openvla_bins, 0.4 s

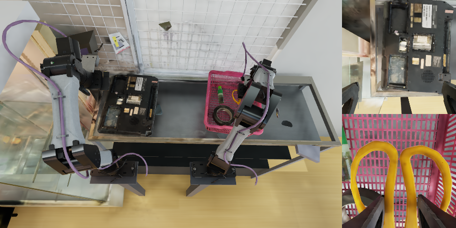R 374 -84 964, 0 32 95, 99 13 -4, 34. L -296 -120 732, 1 1 100, 100 2 -1, 90. Camera 896, 2 -47 -88

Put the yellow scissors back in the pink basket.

127 138 158 128 127 128 0 128 128 128 128 128 128 255
